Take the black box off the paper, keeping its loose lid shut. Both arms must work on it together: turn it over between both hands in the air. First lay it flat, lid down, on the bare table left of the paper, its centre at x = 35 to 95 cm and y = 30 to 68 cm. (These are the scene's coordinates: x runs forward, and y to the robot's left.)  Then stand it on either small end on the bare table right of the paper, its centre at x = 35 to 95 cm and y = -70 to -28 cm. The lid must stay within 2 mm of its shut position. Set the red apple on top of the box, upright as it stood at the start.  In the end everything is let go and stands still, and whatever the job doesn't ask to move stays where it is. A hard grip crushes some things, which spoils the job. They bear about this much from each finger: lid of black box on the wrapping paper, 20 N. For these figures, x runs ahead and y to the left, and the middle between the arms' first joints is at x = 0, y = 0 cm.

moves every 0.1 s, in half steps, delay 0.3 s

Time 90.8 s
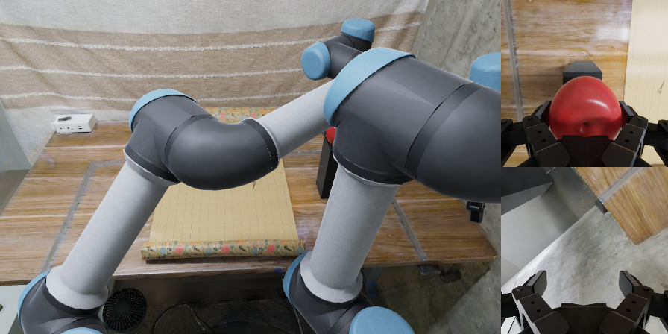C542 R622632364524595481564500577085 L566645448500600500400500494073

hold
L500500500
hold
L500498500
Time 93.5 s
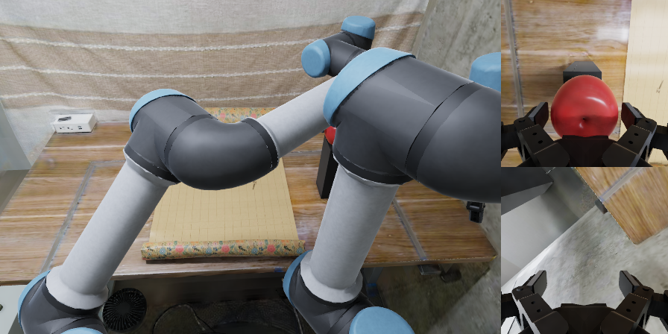C542 R622632364524595481564500577085 L566642448500600500400500494085

L475422472
L464424456
L459426448
L455432444
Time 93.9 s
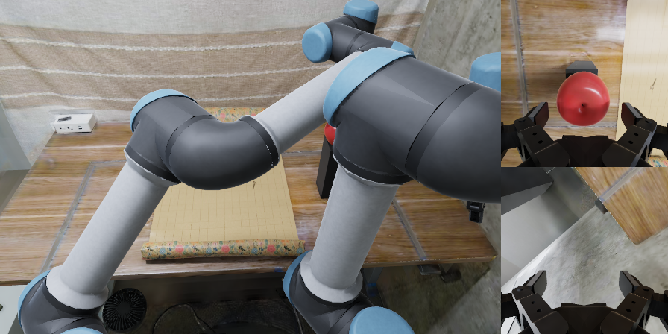C542 R622632364524595481564500577085 L566634448500600500400500494085

L460446450
L468458459
L479474472
L488484483
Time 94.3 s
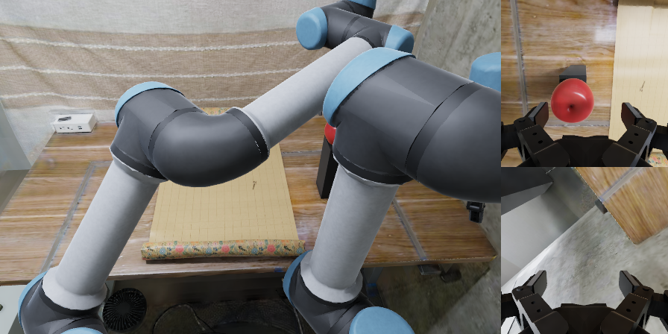C542 R622632364524595481564500577085 L560624442500600500400500494085

L495492489
L499496494
L502498496
L502498496
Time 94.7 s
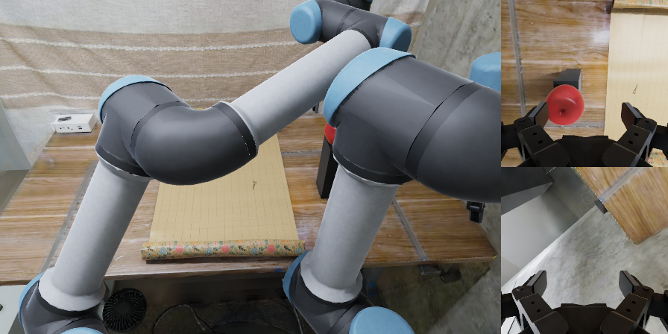C542 R622632364524595481564500577085 L557620438500600500400500494085

L502498496
hold
hold
hold
hold
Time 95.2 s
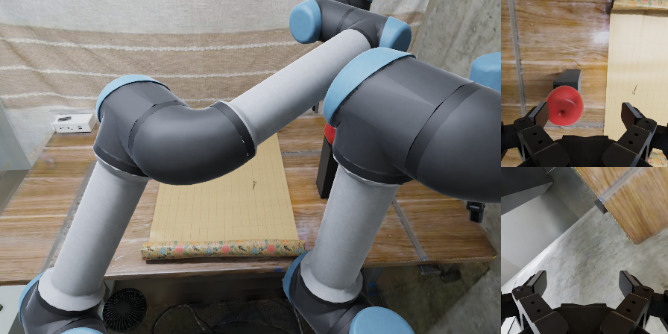C542 R622632364524595481564500577085 L557620438500600500400500494085

hold
hold
hold
hold
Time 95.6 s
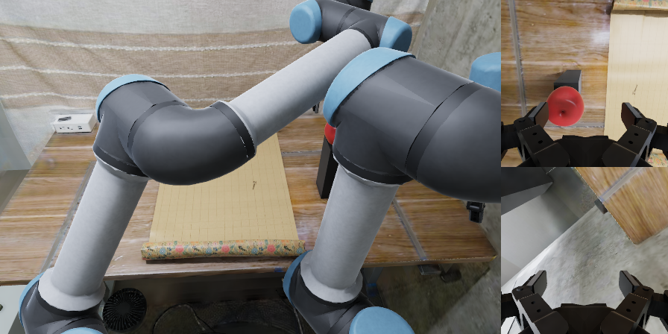C542 R622632364524595481564500577085 L557620437500600500400500494085

hold
hold
hold
hold
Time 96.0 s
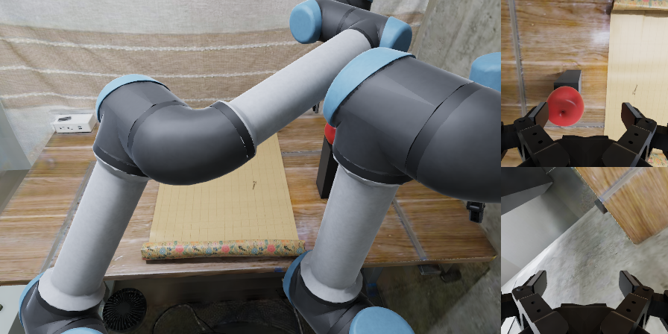C542 R622632364524595481564500577085 L557620437500600500400500494085

hold
hold
hold
hold
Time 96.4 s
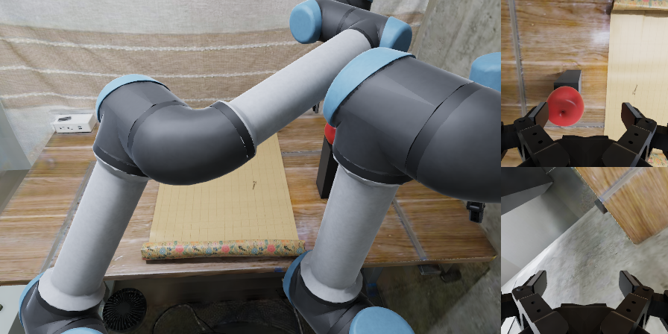C542 R622632364524595481564500577085 L557620437500600500400500494085

done
